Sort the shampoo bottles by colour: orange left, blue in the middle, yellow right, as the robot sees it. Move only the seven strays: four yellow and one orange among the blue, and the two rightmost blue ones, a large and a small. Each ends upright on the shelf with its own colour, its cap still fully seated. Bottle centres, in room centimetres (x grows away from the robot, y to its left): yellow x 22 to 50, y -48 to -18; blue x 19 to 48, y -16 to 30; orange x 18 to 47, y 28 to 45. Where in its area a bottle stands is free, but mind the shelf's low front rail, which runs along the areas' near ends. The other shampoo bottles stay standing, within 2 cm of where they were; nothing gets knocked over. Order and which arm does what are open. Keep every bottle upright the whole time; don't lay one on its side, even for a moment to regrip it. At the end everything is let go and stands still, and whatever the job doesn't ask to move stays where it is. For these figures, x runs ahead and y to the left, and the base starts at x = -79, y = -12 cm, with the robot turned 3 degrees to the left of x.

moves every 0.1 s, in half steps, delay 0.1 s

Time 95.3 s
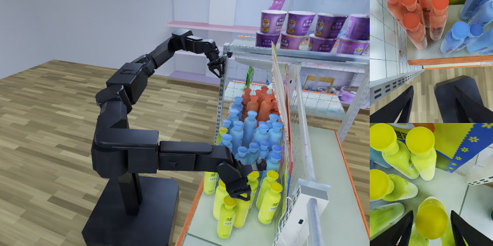C535 R549653365553585498497500400053e447594363 L553621542543588480458500409054e490580616

hold
R500476500
R500450500
R504422516
R509402533501500492500
R508422555501496494500
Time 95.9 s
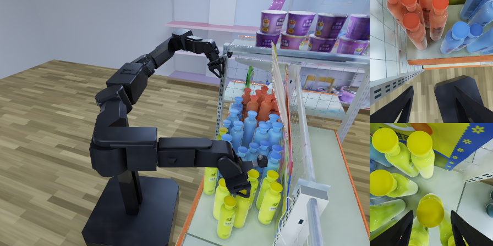C535 R548644365550586497495500400053e446592363 L553621542543588480458500409054e490580616

R504444572499492496500
R503460578499490496500
R506458586499488494500e508496503
R504462588501490496500e513498504
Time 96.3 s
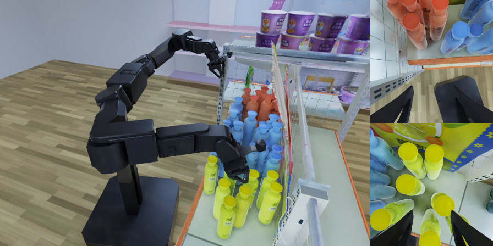C535 R547638373551586497495500400053e446590364 L553621542543588480458500409054e490580616

R504472588499490496500
R500490589500488502500
R498490589500488502500
R500486585500490498500
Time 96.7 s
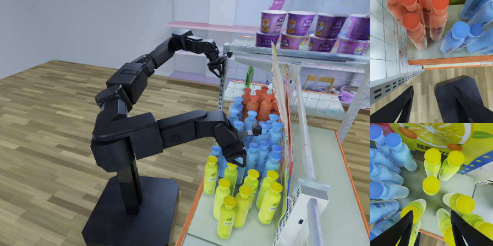C535 R547634387552585498496500400053e448589365 L553621542543588480458500409054e490580616

R498484587500490498500
R498486589500490498500
R498484589500490498500
R496486589500488498500e532498512
